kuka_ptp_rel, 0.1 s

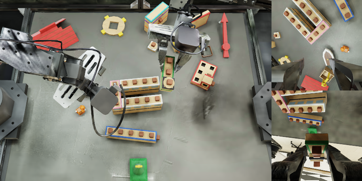R joints -26 9 2 35 87 -118, 57 -73 215, -58 18 -79, -7 -98 -18, 31. L joints -9 -9 20 19 71 28, 23 128 199, 25 -20 -95, -73 60 -32, 47. Camera -267 12 839, 38 0 -92, 1 -100 0

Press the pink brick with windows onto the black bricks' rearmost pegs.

R: PTP_REL {A1 0.09, A2 1.59, A3 -1.07, A4 -0.14, A5 0.69, A6 -0.46}
R: GRIP(0.0)
L: PTP_REL {A1 -0.23, A2 -0.25, A3 0.13, A4 0.29, A5 0.02, A6 1.01}
L: GRIP(48.0)
